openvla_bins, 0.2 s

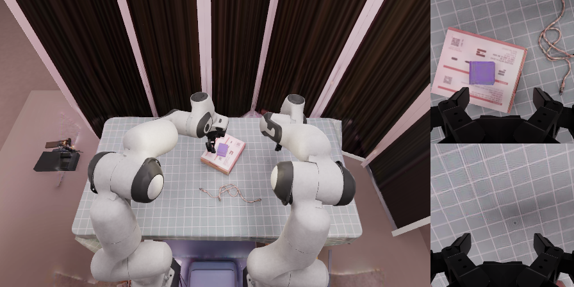R 324 -5 1313, -1 53 85, -28 81 -51, 85. L 4 4 1266, 20 57 79, -25 81 -52, 85. Camera 1259, 0 -53 -85

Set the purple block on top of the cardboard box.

128 128 128 128 128 128 255 128 128 128 129 127 129 254
